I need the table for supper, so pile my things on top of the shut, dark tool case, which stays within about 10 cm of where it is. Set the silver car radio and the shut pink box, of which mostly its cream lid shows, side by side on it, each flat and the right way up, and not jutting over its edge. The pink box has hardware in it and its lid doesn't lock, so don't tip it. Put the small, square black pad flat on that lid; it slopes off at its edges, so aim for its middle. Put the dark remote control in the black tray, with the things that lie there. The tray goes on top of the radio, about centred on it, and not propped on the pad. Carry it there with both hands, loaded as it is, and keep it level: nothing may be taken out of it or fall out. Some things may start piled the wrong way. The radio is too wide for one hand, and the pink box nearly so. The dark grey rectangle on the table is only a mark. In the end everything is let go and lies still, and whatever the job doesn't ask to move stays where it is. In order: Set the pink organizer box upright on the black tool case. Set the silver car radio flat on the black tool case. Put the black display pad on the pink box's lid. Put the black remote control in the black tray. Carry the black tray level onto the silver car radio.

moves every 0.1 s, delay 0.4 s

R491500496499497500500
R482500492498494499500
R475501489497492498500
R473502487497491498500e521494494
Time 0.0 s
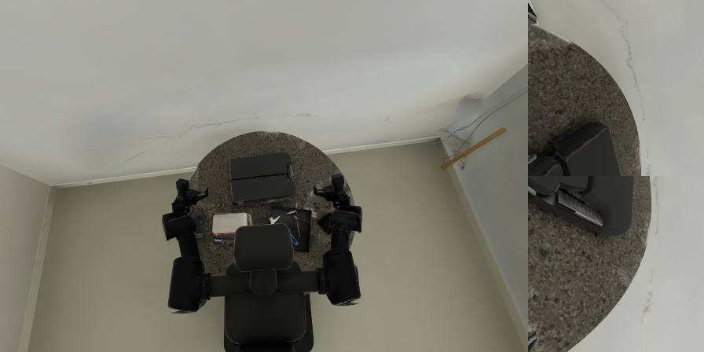C568 R575813367471559575595505532107e574776245 L417808363521555581597497476106e434778241

R470502486496490498500e524493495
R471503483496489497500
R467501485497489498500
R468502484496490498500
R468501485496490497500
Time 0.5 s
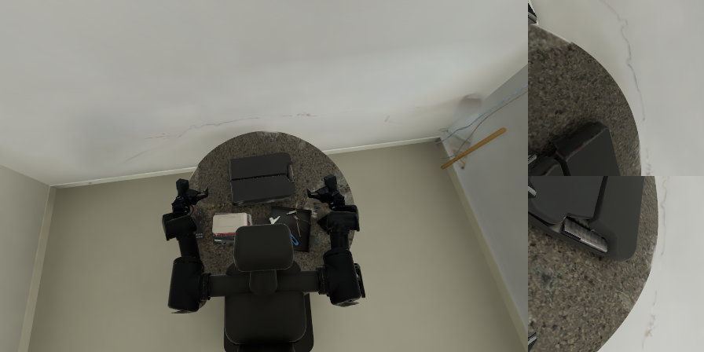C568 R563813362463564568590505544107e579775243 L417808363521555581597497476106e434778241

R467500486497489497500e513496506
R467499487498489497500e513496508
R469499487498489497500
R468499487497489497500
R468499487497489497500
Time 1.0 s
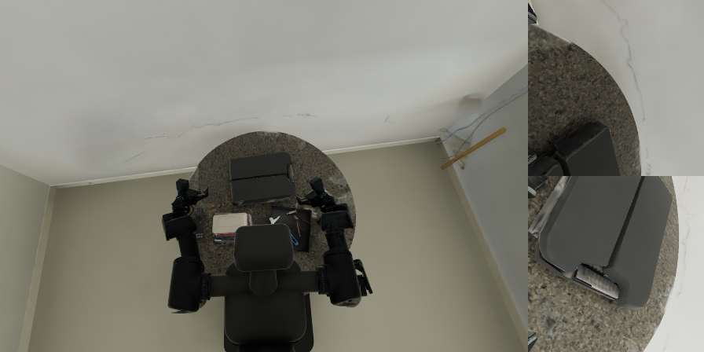C568 R548814355455569557581505558107e584773244 L417808363521555581597497476106e434778241

R467498488498489497500
R468499487499489497500
R468498487499489497500
R468499487498489496500
R467498488499489496500
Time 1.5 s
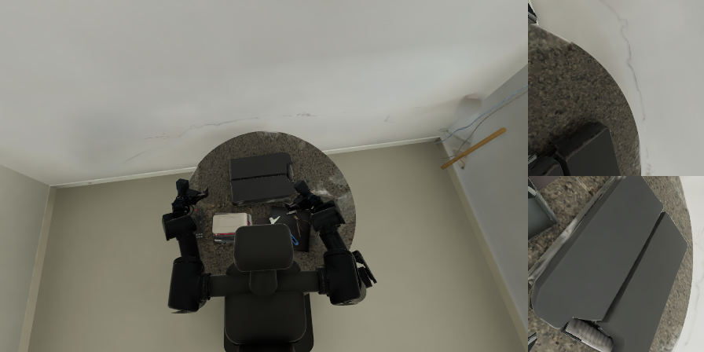C568 R531814346449574543568505573107e587772250 L417808363521555581597497476106e434778241

R467498488499489496500
R468499487499489496500
R468498488499489497500
R468499488499489497500
R468498489500490496500
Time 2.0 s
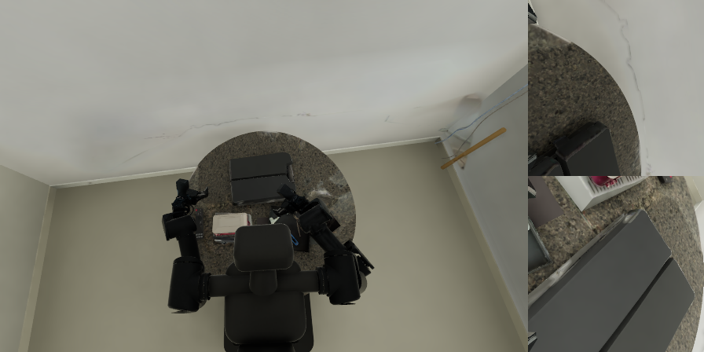C568 R515814339447579530553504585107e587772258 L417808363521555581597497476106e434778241

R467498488500490496500
R467498487500489496500
R468499488500489496500
R467498488500489496500
R467498488500489496500
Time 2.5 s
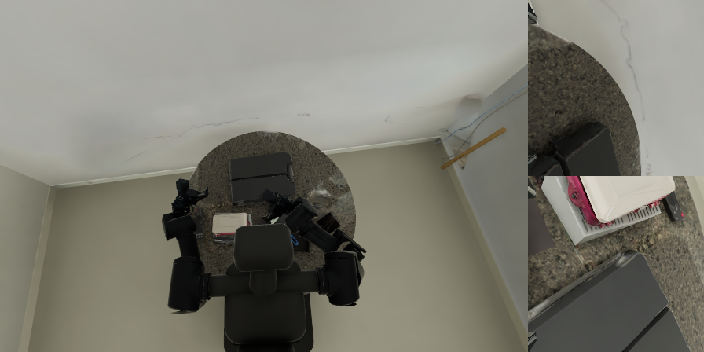C568 R499814331448583518537503593107e582771270 L417808363521555581597497476106e434778241

R468498489500489496500
R469499489501489496500
R468499488501489496500
R468499487501489496500
R469498489501490496500
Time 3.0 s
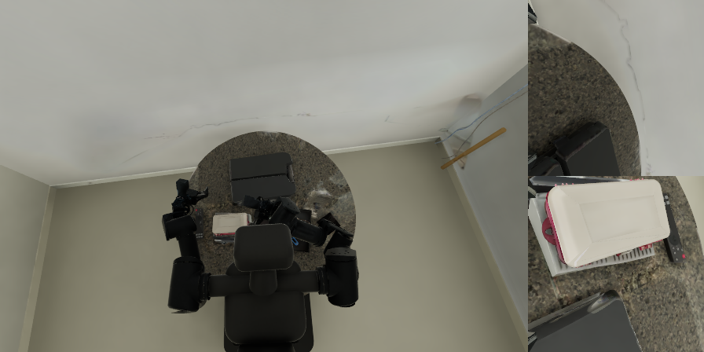C568 R483815324451587507518502598107e572770281 L417808363521555581597497476106e434778241

R481498493501494497500
R483500495501494498500
R483503494500494498500
R482501493500494498500
R487500495501496498500
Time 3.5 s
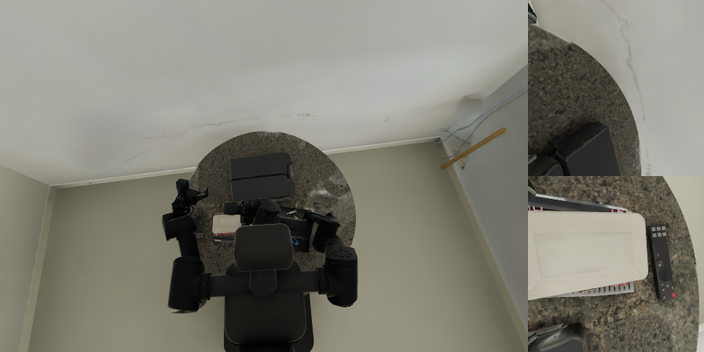C568 R469815318456590501503500600107e561767290 L417808363521555581597497476106e434778241

R493504497
R497508499
R499509499500499500500
R498508498
R499509498
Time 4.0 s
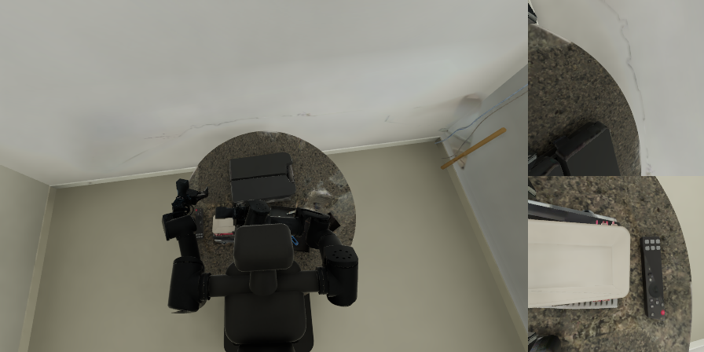C568 R462816315459591498495500600107e555765293 L417808363521555581597497476106e434778241

R499509498
R499507498
R499504499
R499502499
hold
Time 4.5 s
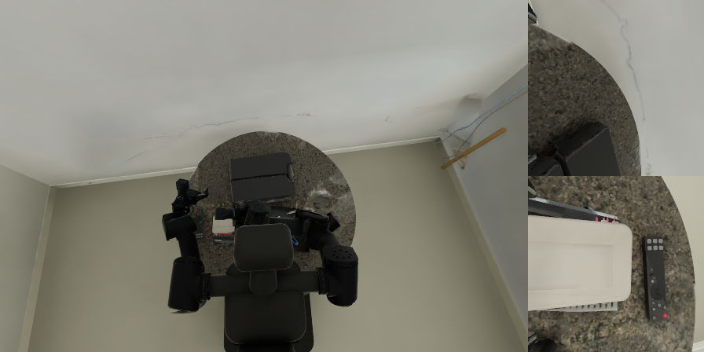C568 R462820315459591498494500600107e554765292 L417808363521555581597497476106e434778241

hold
R501509498
R502517498
R504523497
R503524498
R502520499
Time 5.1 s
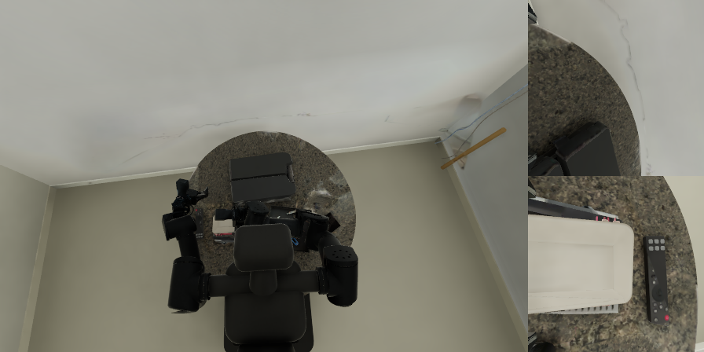C568 R461821315459591498494499600107e554766291 L417808363521555581597497476106e434778241

R502516499
R501508500500500499487
R500503500500500500487
R499500500500500500490
hold
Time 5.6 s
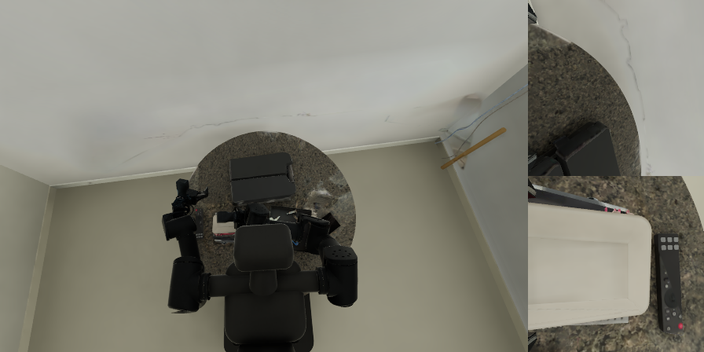C568 R462831314459591498493499600107e555768288 L417808363521555581597497476106e434778241

hold
hold
R501491500500500500482
R501482500
R498476502
R498475503
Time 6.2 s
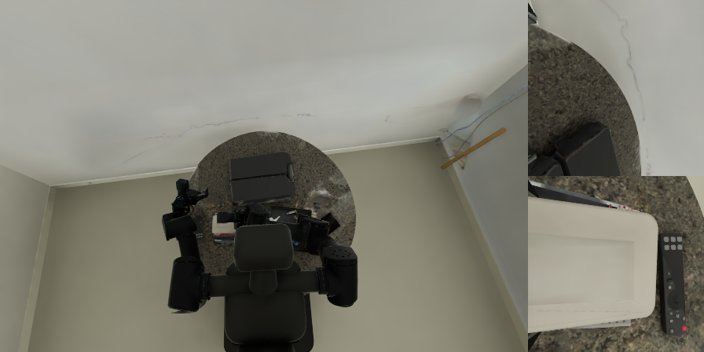C568 R462832314459591498493500600099e554768287 L417808363521555581597497476106e434778241

R498485502
R498494502
R499498501e501497505
R499498501
R500498502
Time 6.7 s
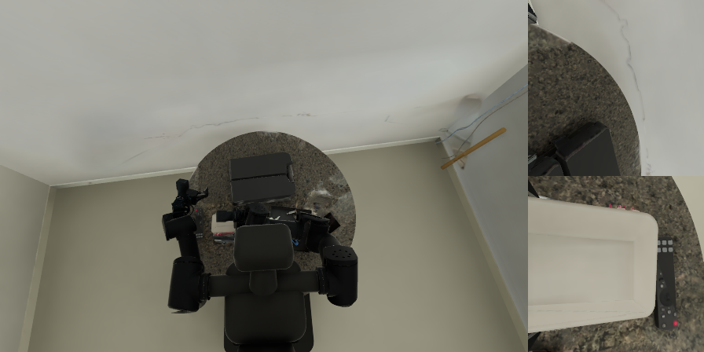C568 R462824314460591497494500600099e555767290 L417808363521555581597497476106e434778241

hold
hold
hold
hold
hold
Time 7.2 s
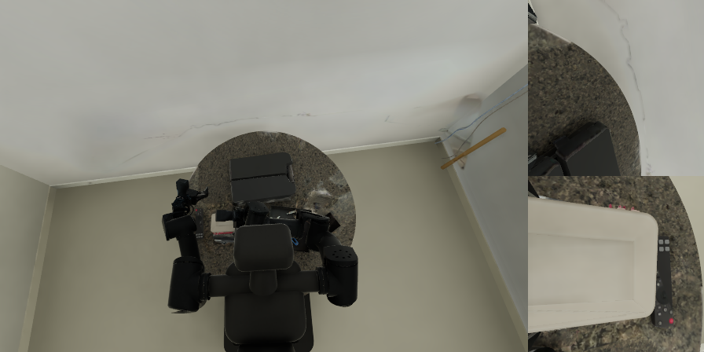C568 R462823314459591498493500600099e555766291 L417808363521555581597497476106e434778241

hold
R507499508500501500490
R514500516500502500490
R519499524500505500490
R521499526500507500490
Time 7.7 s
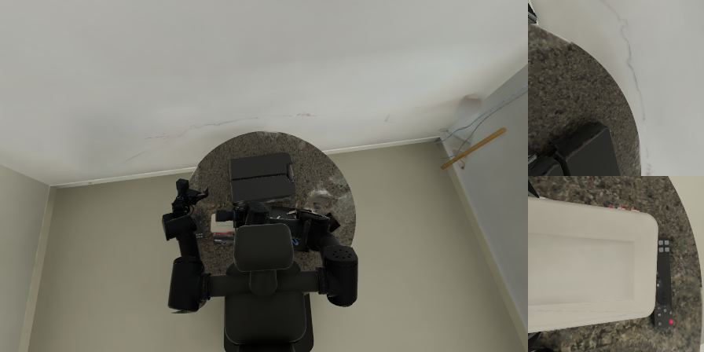C568 R462823314459591498493500600099e555766291 L417808363521555581597497476106e434778241

R522498527500508500490
R523499527500509500490
R523500526500511501490
R524501525500512501490
R524501525499512500490
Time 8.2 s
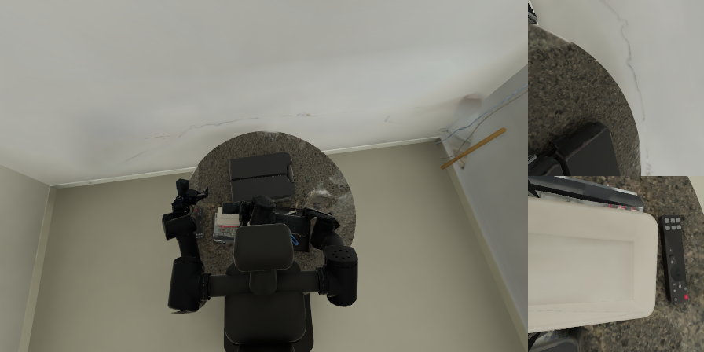C568 R471823325460592501502499600099e561765292 L417808363521555581597497476106e434778241

R524500525499513500490
R524500526499514500490
R524501525499514500490
R524501526500515500490
R524501526500516501490
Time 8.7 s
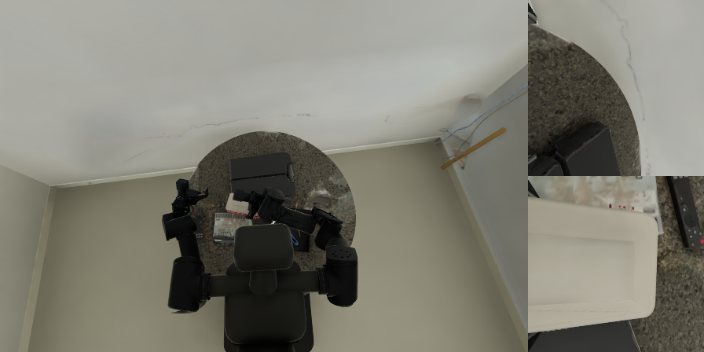C568 R482822338461591510522499598099e565766291 L417808363521555581597497476106e434778241

R523501525499516501490
R523501525499517500490e495501499
R522500526500517500490
R522500526500517501490
R522501526499518501490
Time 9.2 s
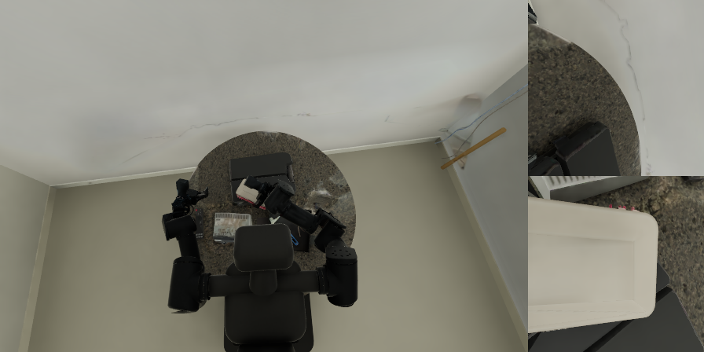C568 R495823352464591520547499588099e565767289 L417808363521555581597497476106e434778241

R522501525499519501490
R521500526499520501490
R521501524499520501490
R520501524499519501490
R519500524499519501490e492493511
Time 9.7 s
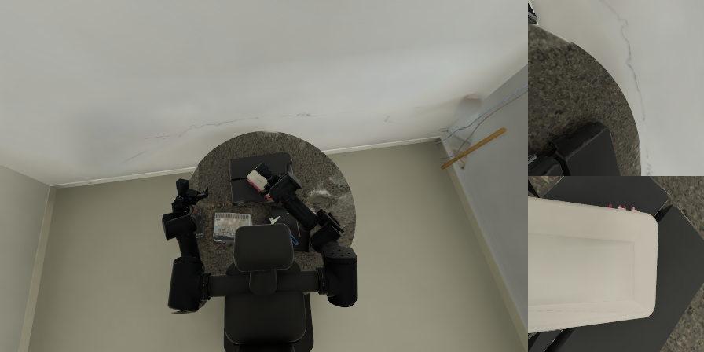C568 R507822367473591530573499569099e560767289 L417808363521555581597497476106e434778241

R519499525500519502490
R523497528501519501490
R514498518500512501490
R511500514500510501490
R510501515500511500490
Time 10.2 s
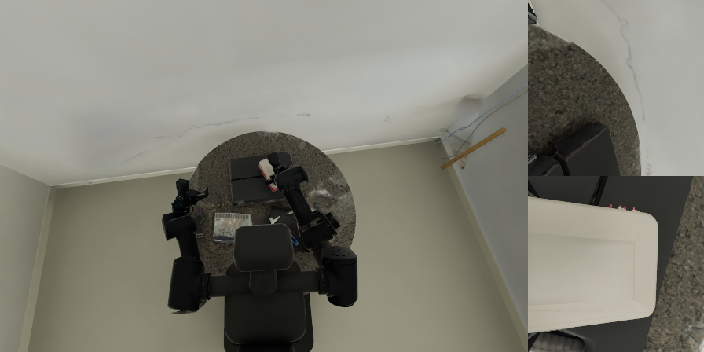C568 R517823379484591537592499540099e553765292 L417808363521555581597497476106e434778241

R512502514500510500490
R507500512500507501490
R503504506500504501490
R501507503
R501508501e510498503
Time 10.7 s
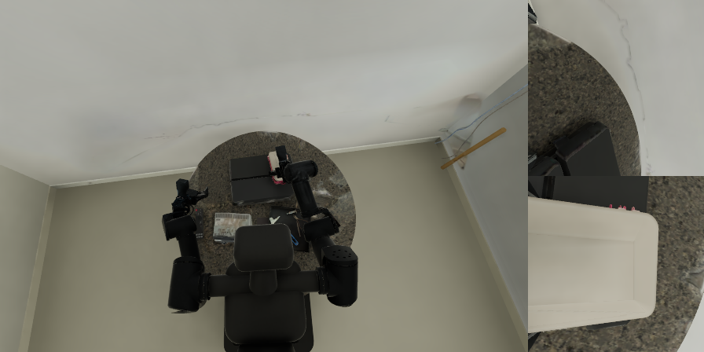C568 R524823387493591540598499520099e554762297 L417808363521555581597497476106e434778241

R501509500e513497504
R506508502500501498490
R503507502
R500505502
R500503501500501500514e507498503
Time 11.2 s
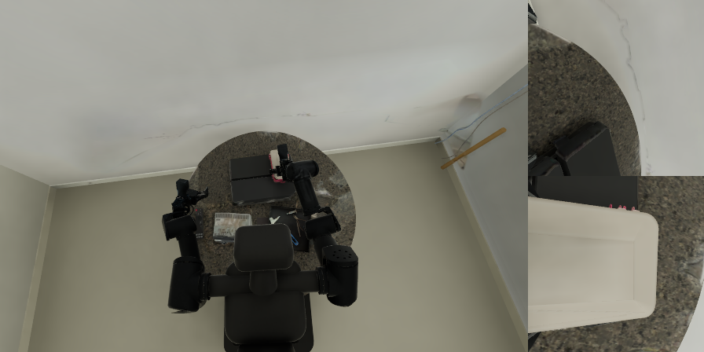C568 R524827388493591540599501517099e556760299 L417808363521555581597497476106e434778241

R500500501500501500509e507498502
R504501501500500499507
hold
hold
hold
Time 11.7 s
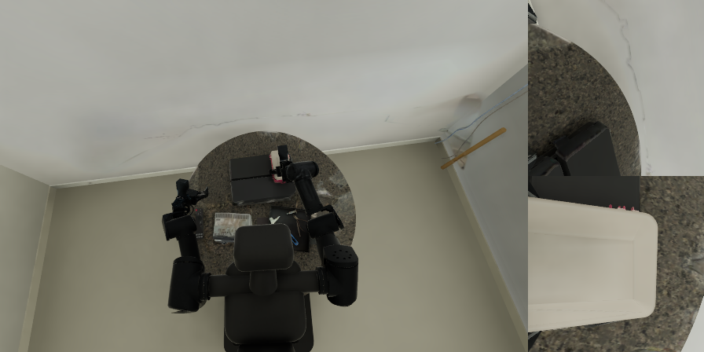C568 R524828389494591540599500515101e558760300 L417808363521555581597497476106e434778241

hold
hold
hold
hold
hold
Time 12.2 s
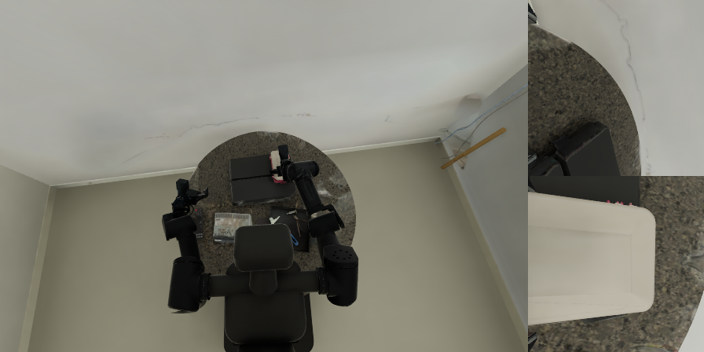C568 R525829389494592540599500515107e559759300 L417808363521555581597497476106e434778241

R498499500
R497498500
R497484500
R498471500e508497504
R498466503e510495505
R504468504
R501480503
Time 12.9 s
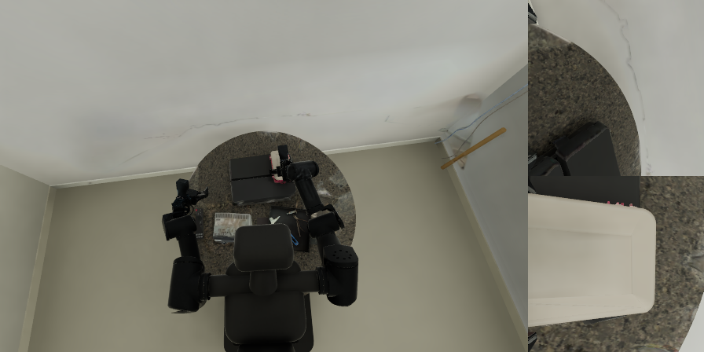C568 R525827388495592539599499515107e559759300 L417808363521555581597497476106e434778241

R499492503
hold
hold
L502499501e498500500
L507496504501503500500e494499500
